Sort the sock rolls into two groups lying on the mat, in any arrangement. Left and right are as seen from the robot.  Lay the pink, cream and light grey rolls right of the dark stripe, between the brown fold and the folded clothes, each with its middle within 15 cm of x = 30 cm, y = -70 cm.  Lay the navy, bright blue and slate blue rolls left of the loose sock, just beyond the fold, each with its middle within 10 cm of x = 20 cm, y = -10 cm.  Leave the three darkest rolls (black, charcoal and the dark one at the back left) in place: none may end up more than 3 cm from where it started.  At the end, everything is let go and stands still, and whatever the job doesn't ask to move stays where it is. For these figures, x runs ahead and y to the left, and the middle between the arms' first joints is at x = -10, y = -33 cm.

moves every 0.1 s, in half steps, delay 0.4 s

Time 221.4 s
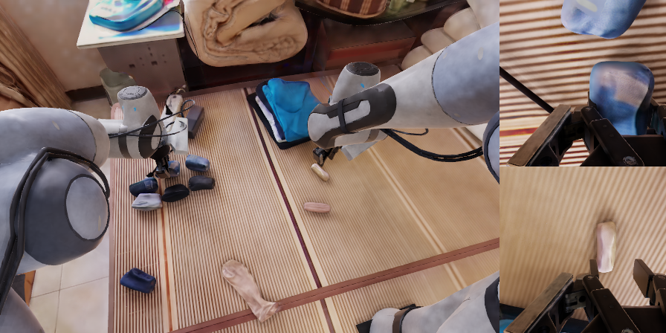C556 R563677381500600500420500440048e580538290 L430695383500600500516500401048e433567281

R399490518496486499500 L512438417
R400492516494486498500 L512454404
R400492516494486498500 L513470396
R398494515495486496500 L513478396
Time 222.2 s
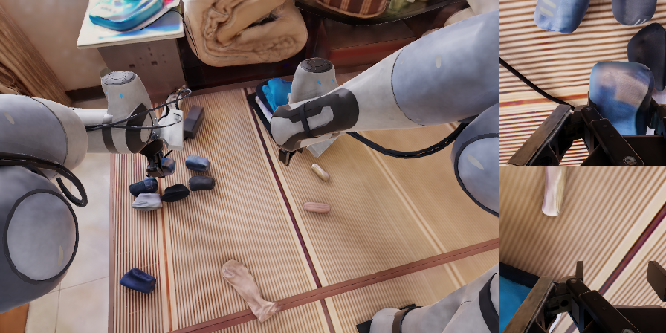C556 R535674382499600502433500426067e572541292 L432677371500600499515499401048e436551269

R396498514494486498500 L511484404
R396500514494486498500 L512484406504498500490
R394500514496486499500 L512482406
R394500514496486499500 L512482406
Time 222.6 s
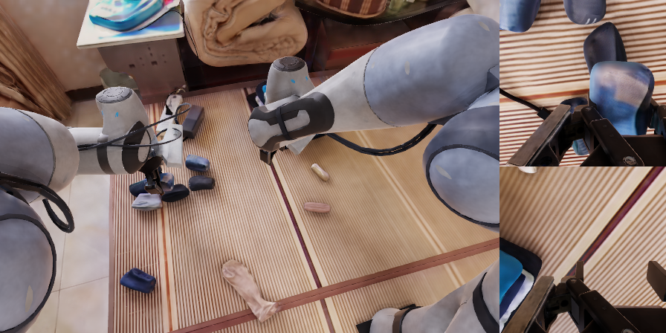C556 R522674383499600502439501421067e568543293 L433677358500600498516498401048e438545261

R394500514497486497500 L511482408
R394500514495484496500 L509480407504496500490
R393500513494484498500 L509482409504496500490
R393502513494484498500 L508482411506498500490
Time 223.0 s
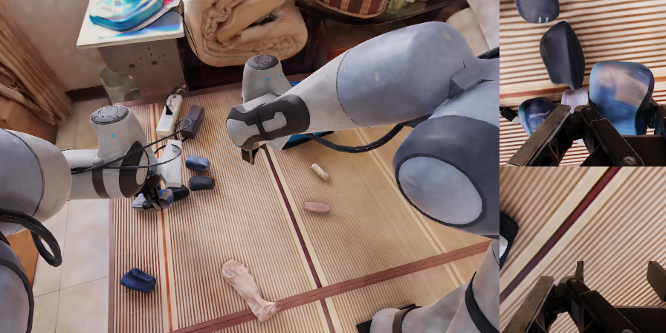C556 R506674384499600502446501416067e561547296 L435677343500600498516498401048e441539251

R392504515496484499500 L509490414506498500490
R392506515496484499500 L509496414506498500490
R391508512496482499500 L508512422506498500490
R391510512496482499500 L509524431506498500490
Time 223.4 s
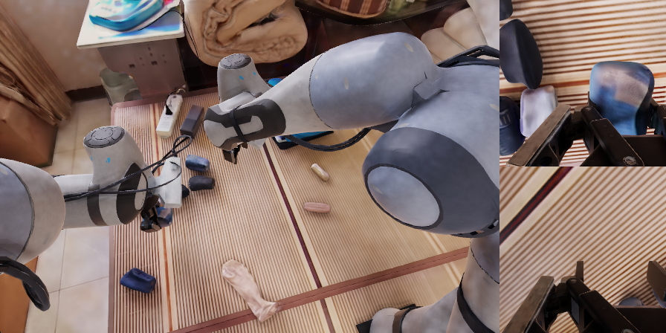C556 R492674385499600502454501411067e555553299 L436677329500600497517497401048e445535242

R421508511494486498500 L505516457506498500490
R427510513494488498500 L504526478
R434508511494488498500 L502530494
R434508511496486500500 L501534503
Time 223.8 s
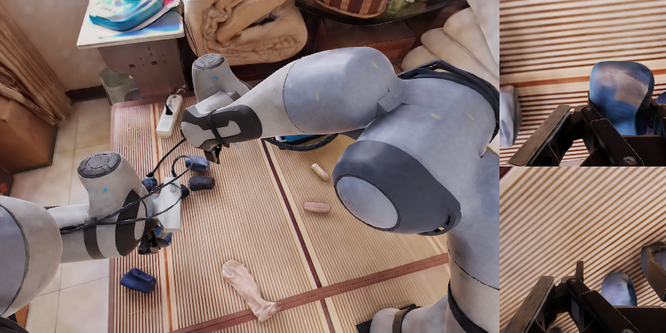C556 R479674385499600502460502408067e550558301 L438679317500600497517497402048e448533235

R446504507496488500500 L502530507
R453506506496492500500 L500534511
R458504503496494500500 L498534516
R461502502496496500500 L497534518
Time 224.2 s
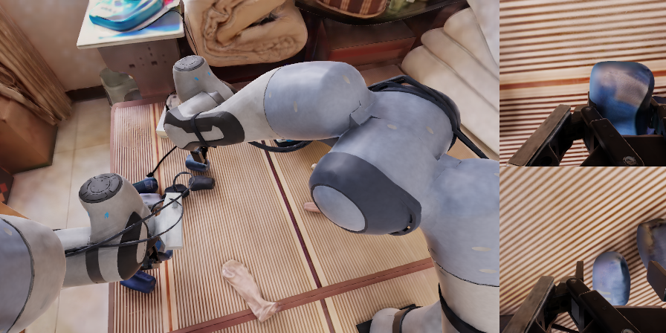C556 R468676387500600502465502406067e544566304 L438685309500600499518499402048e448533234

R463502501494496500500 L497532518
R466502500494498500500 L496528518
R468502501 L495526519
R468502501 L492524521
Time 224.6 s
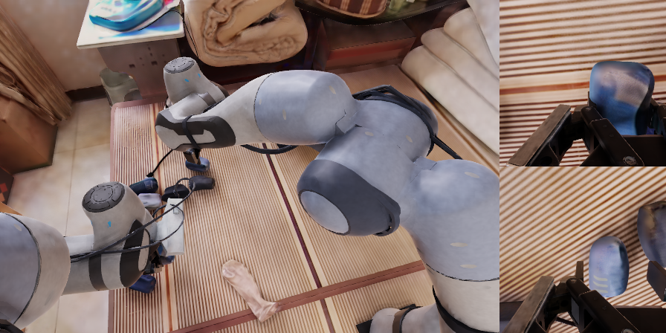C556 R462678388500600502468502405067e541571306 L439689308501600499517499402048e447533237

R468502499 L492524521
R474500496 L493520523
R480498497 L495514524
R484496496 L495510524
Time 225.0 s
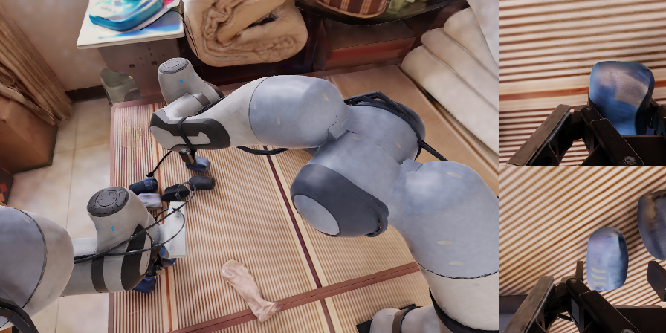C556 R459679388500600502469502405067e540575306 L439692307501600499517499401048e445535241

R487496495 L495506526
R489494496 L495506526
R489496496 L495506526
R492498499 L496506522
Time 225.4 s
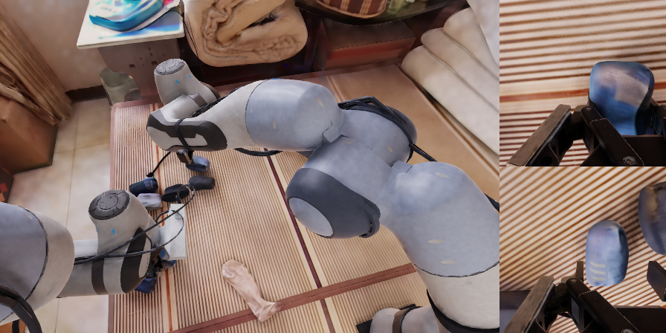C556 R457679388500600502470502405067e538577307 L439694307501600499517499402048e444535243

R496500500 L501506515
L504506508
L506502502
hold
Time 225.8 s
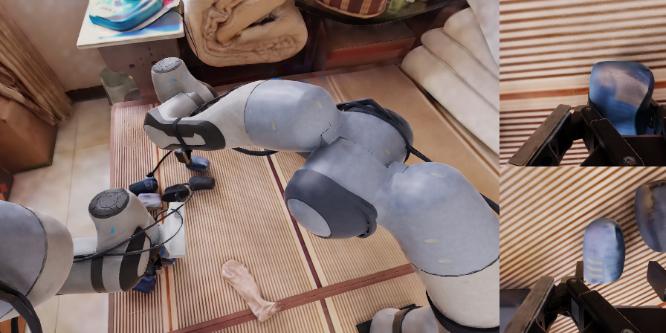C556 R455679388501600501470501405067e538578307 L438694309500600500518500402048e443536244

R500498496 L501496498
R498498495 L499496497
R500498496 L497496497
L497496497
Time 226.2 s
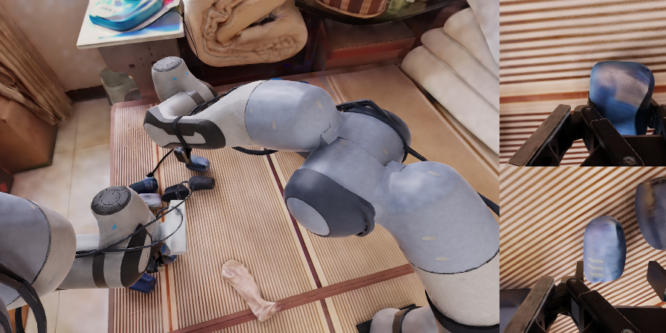C556 R455679388500600500469500405067e538579308 L439695310501600500518500402048e443537246

L499496497
L499496497
L499496497
L499496497
